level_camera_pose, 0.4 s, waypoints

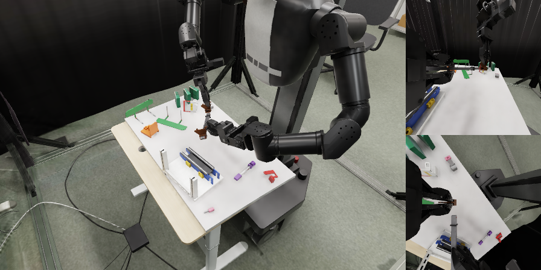R 27 821 1062, 27 93 -26, -13 -23 -96, 4. L 18 807 888, -58 38 72, 28 92 -26, 10. Camera 964, 0 70 72, 100 0 0
R507705516527593474487477404004 L504702472442538572528592474010

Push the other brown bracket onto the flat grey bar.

R507704511528592474488477404000 L504702472442538572528592474000
